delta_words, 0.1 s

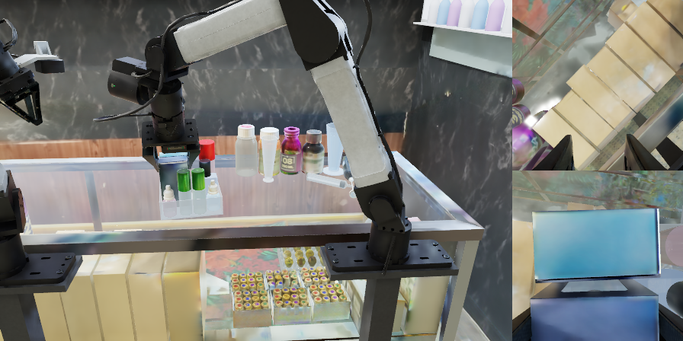R -168 309 771, -7 91 40, 98 -1 19, 61. L -428 206 758, 24 93 28, 74 1 -67, 33. Camera 409, 0 39 92, 100 0 0

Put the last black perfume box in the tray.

R right 1 down 2 away 1 tipaway 0 close 1 L right 0 tipaway 0 close 1
